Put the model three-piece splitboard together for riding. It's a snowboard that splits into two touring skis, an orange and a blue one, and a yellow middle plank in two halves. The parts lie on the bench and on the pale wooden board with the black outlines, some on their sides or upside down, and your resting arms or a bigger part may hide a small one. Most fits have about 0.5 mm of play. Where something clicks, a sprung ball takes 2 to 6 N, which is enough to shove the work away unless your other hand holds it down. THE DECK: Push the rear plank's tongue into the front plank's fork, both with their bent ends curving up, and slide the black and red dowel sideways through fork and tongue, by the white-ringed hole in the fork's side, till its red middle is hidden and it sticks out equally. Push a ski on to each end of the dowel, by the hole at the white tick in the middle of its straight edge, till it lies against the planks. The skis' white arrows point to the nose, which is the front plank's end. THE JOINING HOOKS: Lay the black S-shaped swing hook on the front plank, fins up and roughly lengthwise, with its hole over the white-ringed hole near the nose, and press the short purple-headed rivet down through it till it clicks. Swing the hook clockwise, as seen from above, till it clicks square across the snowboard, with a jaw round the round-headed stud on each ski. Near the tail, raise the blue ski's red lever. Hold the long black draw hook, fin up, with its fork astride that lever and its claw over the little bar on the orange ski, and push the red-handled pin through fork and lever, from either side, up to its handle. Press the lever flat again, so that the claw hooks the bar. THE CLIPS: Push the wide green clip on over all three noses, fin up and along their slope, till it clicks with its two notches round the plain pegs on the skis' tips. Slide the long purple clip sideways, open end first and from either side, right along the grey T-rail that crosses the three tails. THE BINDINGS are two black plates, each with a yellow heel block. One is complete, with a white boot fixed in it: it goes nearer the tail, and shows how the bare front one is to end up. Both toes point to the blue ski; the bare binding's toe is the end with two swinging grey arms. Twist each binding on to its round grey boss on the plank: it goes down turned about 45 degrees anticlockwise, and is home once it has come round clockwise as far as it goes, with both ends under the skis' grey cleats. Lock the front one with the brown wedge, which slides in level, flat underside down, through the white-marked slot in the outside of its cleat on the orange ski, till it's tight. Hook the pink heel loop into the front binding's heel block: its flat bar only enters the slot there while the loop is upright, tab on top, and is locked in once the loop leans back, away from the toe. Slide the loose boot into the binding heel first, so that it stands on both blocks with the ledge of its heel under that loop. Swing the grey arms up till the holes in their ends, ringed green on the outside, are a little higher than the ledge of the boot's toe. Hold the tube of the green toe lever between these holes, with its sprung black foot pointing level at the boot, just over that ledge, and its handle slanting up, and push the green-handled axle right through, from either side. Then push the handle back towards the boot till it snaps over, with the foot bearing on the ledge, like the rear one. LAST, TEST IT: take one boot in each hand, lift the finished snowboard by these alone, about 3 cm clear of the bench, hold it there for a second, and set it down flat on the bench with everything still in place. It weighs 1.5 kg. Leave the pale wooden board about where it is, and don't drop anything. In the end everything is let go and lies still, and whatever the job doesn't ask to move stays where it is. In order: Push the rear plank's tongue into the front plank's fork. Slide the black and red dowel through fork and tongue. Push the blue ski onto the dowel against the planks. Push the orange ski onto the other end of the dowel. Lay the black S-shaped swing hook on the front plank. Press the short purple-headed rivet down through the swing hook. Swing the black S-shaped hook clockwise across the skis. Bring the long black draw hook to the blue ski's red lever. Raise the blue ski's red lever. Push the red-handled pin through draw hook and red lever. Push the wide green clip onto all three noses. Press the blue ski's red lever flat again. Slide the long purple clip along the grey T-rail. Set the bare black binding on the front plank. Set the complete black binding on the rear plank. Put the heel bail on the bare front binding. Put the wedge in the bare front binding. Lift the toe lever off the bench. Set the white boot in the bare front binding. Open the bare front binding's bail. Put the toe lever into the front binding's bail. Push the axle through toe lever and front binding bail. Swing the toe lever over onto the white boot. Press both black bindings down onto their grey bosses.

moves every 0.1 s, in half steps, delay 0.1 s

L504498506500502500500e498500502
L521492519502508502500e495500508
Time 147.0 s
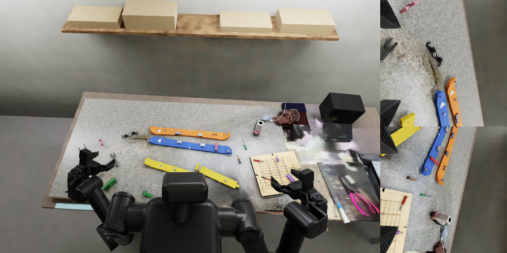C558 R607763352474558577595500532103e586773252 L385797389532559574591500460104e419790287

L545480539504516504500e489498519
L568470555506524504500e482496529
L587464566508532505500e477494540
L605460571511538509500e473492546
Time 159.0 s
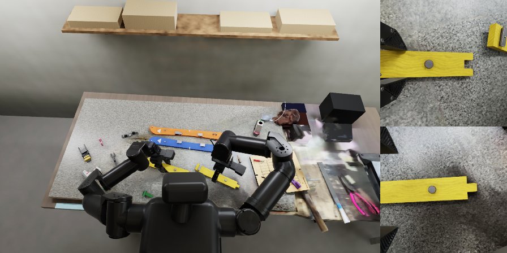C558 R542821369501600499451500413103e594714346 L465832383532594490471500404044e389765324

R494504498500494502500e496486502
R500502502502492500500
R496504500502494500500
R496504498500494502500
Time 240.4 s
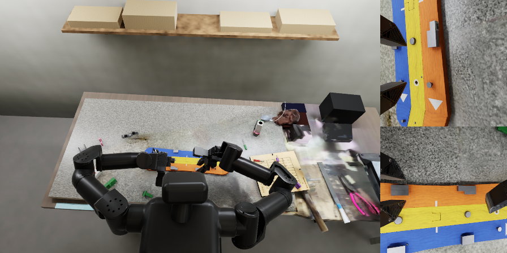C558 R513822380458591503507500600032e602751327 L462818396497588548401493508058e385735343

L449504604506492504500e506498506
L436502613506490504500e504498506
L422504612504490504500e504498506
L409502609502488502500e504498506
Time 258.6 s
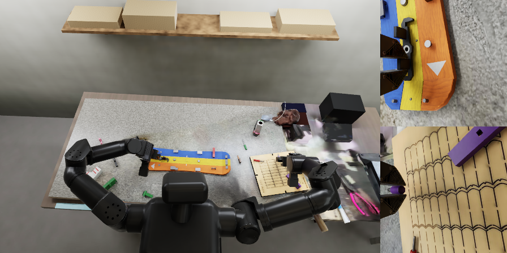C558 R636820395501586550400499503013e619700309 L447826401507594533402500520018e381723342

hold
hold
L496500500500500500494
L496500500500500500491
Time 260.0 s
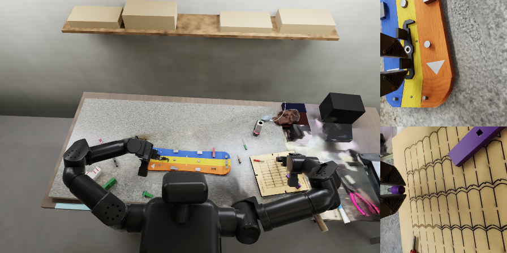C558 R636820395501586550400499503013e619700309 L446824399507595532402500521021e380722341

L500472496
L500482500
L500492502
hold
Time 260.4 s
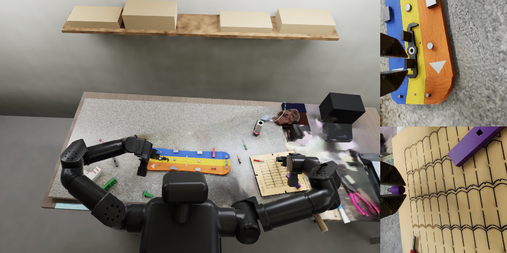C558 R636820395501586550400499503013e619700309 L446820398507595532402500521021e378721339

hold
L480486503e489494487
L442468504e469484462
L430462507e465482456
L459476509e480488473
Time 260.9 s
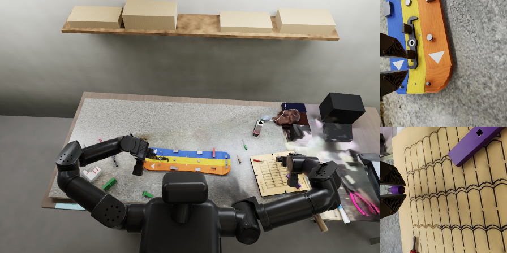C558 R636820395501586550400499503013e619700309 L440817398507595531402500522021e376720337

L488490507
L500500500
hold
hold
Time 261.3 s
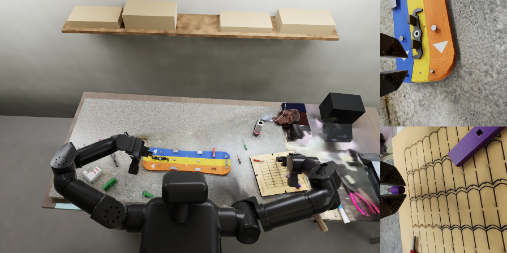C558 R636820395501586550400499503013e619700309 L436814399507594532402500521021e374718334

R498498502e498498502
R493496509500506502490e498498506
R483494517500512504490e497498510
R470492526501516508490e495498514
R460490533501518512490e493498517
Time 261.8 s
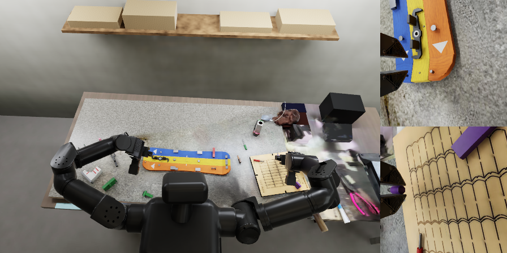C558 R633819398503586550401496511013e618699311 L436815399507594532402500521021e374718334

R448490536501522514490e491498519
R438490534497524514490e492498523
R422492532495524518490e490500525
R408492529494526523490e488500527
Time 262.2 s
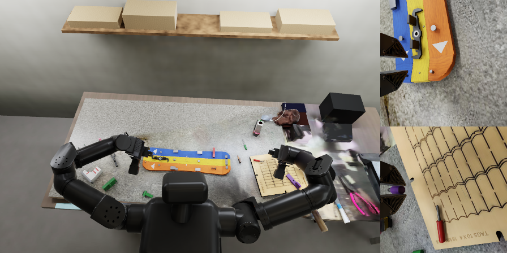C558 R623817404502587549405487527013e617699314 L436815399507594532402500521021e374718334

R397494519488524525490e488500529
R385492512484522525490e486502529
R374490505482520527490e486504529
R363490496478518530490e486504529
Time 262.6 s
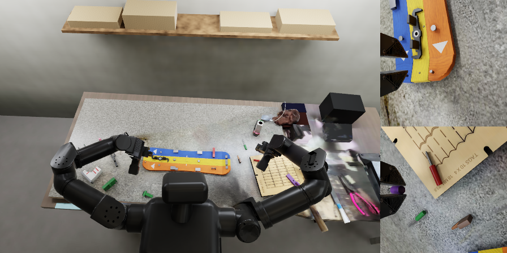C558 R599815407493592539417473549013e614699320 L436815399507594532402500521020e374718334

R363486488476516530490e486506529
R360482482476510528490e486506527
R364478476476508528490e486508525
R372474471476504528490e488508523
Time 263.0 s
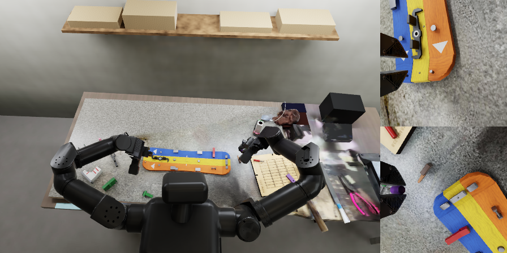C558 R574811404479594525428467562013e612700325 L436815399507594532402500521020e374718334

R386472470478502524490e489508519
R400470473479502522490e489508517
R418474476483500517490e491506515
R440480480489498513490e495506510
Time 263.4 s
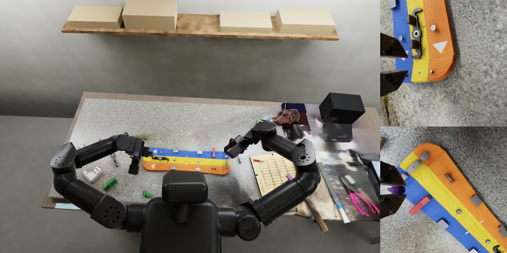C558 R550805398462592510436466569013e609701329 L436815399507594532402500521020e374718334

R465488486493498509490e496504506
R486496495e498502502
hold
hold
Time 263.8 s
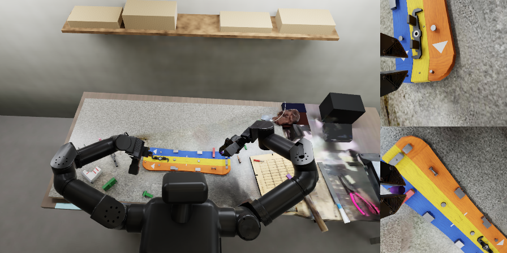C558 R546803396459591507437466570013e608702330 L436815399507594532402500521020e374718334

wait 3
R488500505500502502490e498502504
R451500518499508510490e489510519
R400500531495514520490e475522538
R354502538492520529490e460538555
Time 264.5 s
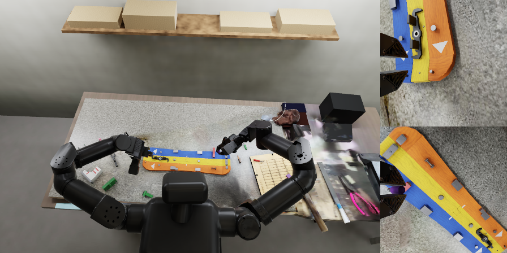C558 R536802400452588508444463574013e605705334 L436815399507594532402500521020e374718334

R318506535487524537490e448556562
R293510523477528542490e438576565
R284512507469532544490e432590559
R285510489463534545490e429600547
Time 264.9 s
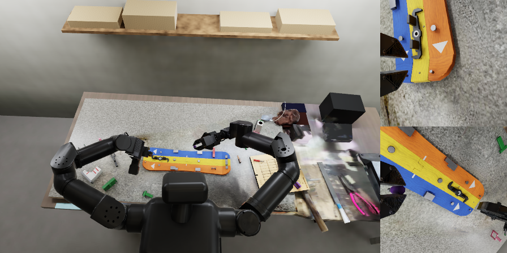C558 R502802406434574509469461587013e596715344 L436815399507594532402500521020e374718334

R304510472457532541490e430604533
R329508462453530537490e433600519
R361506462456526531490e442588508
R397504465464518523490e456568501
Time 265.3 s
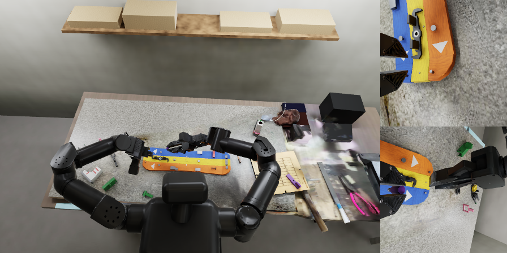C558 R464803402417555507499486599013e583733351 L436815399507594532402500521020e374718334

R440502478477510514490e474542498
R477502494492506505490e490518499
hold
hold
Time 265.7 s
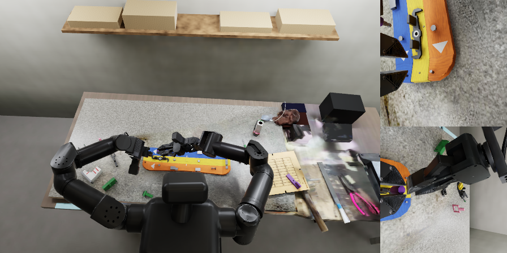C558 R453803398413549506506499600013e578741351 L436815399507594532402500521020e374718334

hold
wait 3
R500532504e490518497
R502594504e469550490
R504616496496500498490e463560487
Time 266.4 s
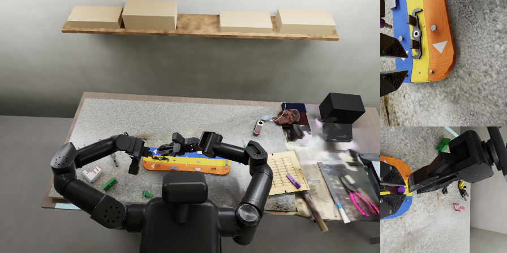C558 R453807399413549507507498600013e577743351 L436815399507594532402500521020e374718334

R503578488494500498490e477536492
R498520494
hold
hold
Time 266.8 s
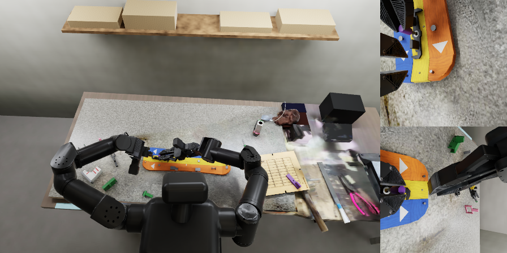C558 R454819398413549506507500600013e573749349 L436815399507594532402500521020e374718334

hold
R500500500
R500502502
hold
R502504500
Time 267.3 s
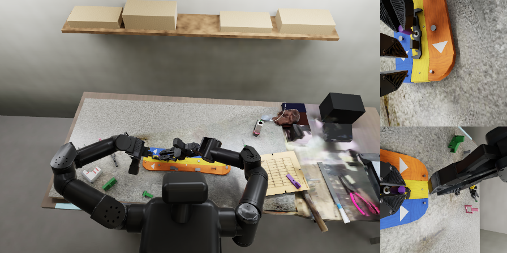C558 R454819399413549506507500600013e573750349 L436815399507594532402500521020e374718334

R500504498
R500508496
R500508496
R500508498
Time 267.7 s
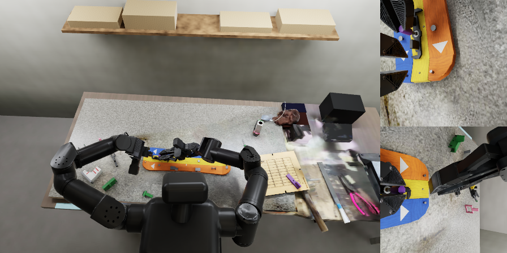C558 R454820398413549506507500600013e572750349 L436815399507594532402500521020e374718334

R500506498
R500506496
R500508498
R500508498
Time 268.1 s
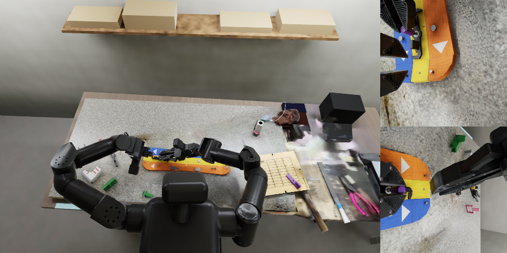C558 R454821398413549506507500600013e572750349 L436815399507594532402500521020e374718334

R500506498
R500506498
R500508498
R500508498
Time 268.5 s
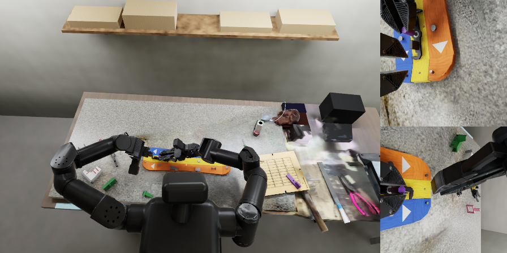C558 R454821398413549506507500600013e572751349 L436815399507594532402500521020e374718334

R500510496
R502512496
R502514496
R502514496
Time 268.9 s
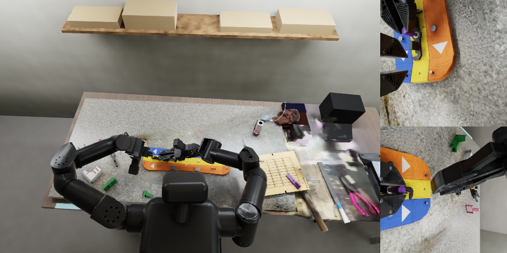C558 R453821399413548506507500600013e571751349 L436815399507594532402500521020e374718334

R504516496
R504518496
R504520496
R506522496
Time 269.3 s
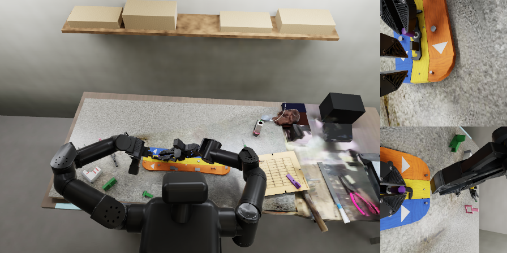C558 R453821399412548506507500600013e571751349 L436815399507594532402500521020e374718334

R506524496
R508526495498500494490
R510524495498500494490
R510524495498500494490
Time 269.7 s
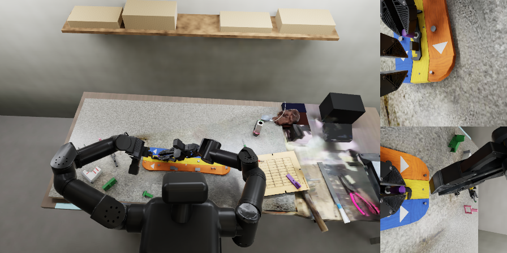C558 R452822399412547506506500600013e570752349 L436815399507594532402500521020e374718334

R510524495498500494490
R508518497
R508514497
R508514497
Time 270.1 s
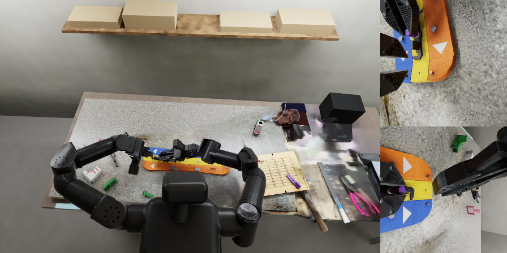C558 R453823398413548505506500600013e570752349 L436815399507594532402500521020e374718334

R506514498
R506514498
R508514497
R508512497
R506512498
R508512497
R508512497
R506512498
R508514497
R508516497500500500490
R508516497
R508518497
R506516498500500500490
R506516498
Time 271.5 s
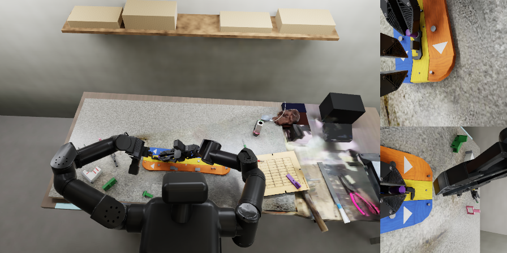C558 R453824398412547506506499600013e570753348 L436815399507594532402500521020e374718334

R508518497498502500490
R508518495
R506516496
R506516496
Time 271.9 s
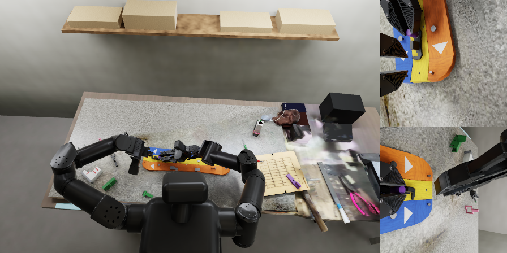C558 R453824398411546506507500600013e570754347 L436815399507594532402500521020e374718334

R506516496
R506514496
R506514496
R506514496
R506514496
R506514496
R506514496
R506514496
R506514496
R506514496
R506514496
R506514496
R502506498500500500490
R500500500
R500500500500500500514
R500502500500500500514
R500502500500500500511
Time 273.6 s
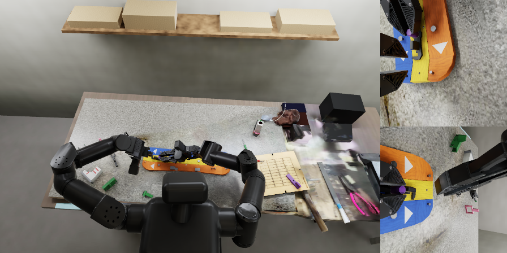C558 R453825398411546506507500600022e570755347 L436815399507594532402500521020e374718334

R498496502500500500505
R498494502
R496490502
R496490502
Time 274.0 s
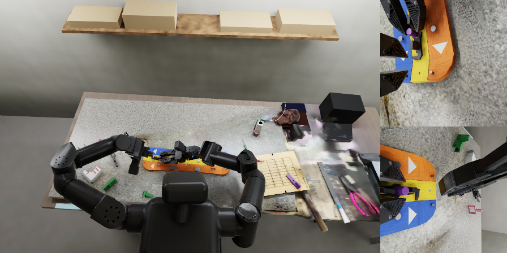C558 R454826398412547506507500600026e570755347 L436815399507594532402500521020e374718334

R496478502
R496466502
R496458504
R496456506
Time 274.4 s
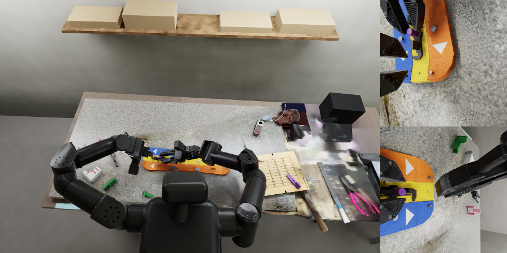C558 R454823397412547506507501600026e572753348 L436815399507594532402500521020e374718334

R496456506
R496456506
R496460506
R496472506
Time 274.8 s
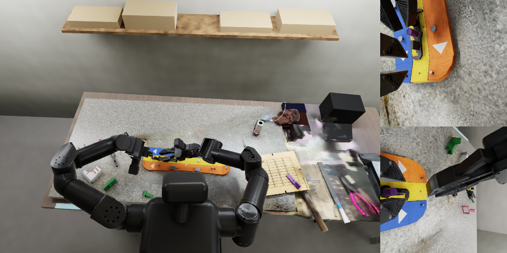C558 R454818397412547506507501600026e574750348 L436815399507594532402500521020e374718334

R496482506
R496488504
R496488504
R498492502
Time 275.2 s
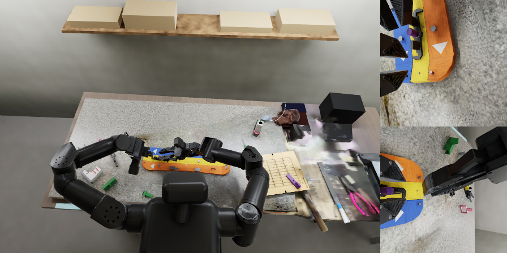C558 R454816398412547506507500600026e574749349 L436815399507594532402500521020e374718334

R498492502
R498492502
R496492502
R498492502
R498494502
R498494502
R498494502
R498494502
R498494502
R498496502
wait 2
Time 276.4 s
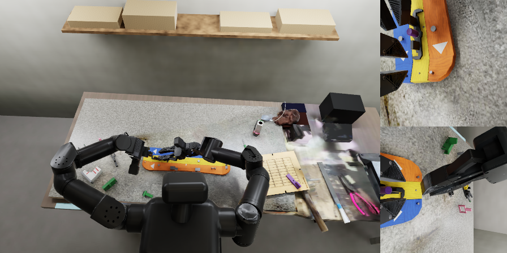C558 R453815398411546506507500600026e574749349 L436815399507594532402500521020e374718334

hold
R500496504504498502500e500500500
R503486512512494501500e498496502
R508476522522486500500e496490506
R512466529532480500500e495484510
R520462533540472497500e495480512
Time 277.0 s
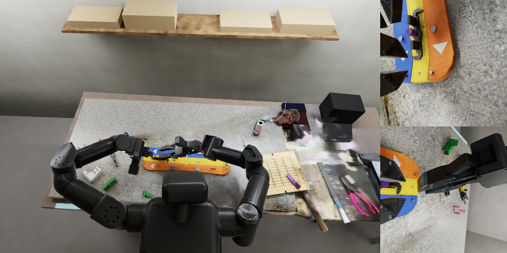C558 R454811401410544505500488599026e574748350 L436815399507594532402500521020e374718334

R530466524545464491500e493476513
R544476521551460484500e493472515
R557488514553454478500e493468517
R579506510550448468500e489468517
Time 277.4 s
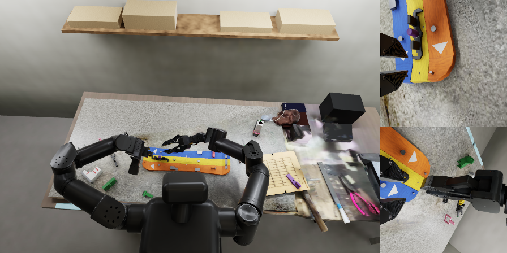C558 R463805404415553495466454582026e573742353 L436815399507594532402500521020e374718334

R603526509547446461500e489466515
R623534515543448455500e491466515
R648542520538450445500e493464513
R662538525532456444500e495466510
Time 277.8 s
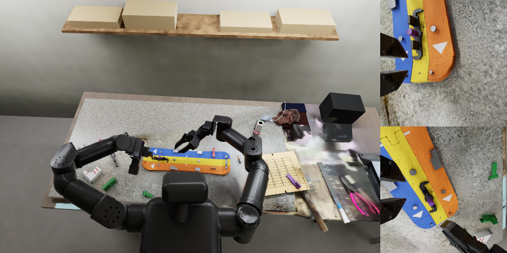C558 R485812405438577486428451548026e571736355 L436815399507594532402500521020e374718334

R671528530528460442500e495466510
R671518532522466444500e493470509
R659504531516472449500e493474509
R634494527511478457500e490480507
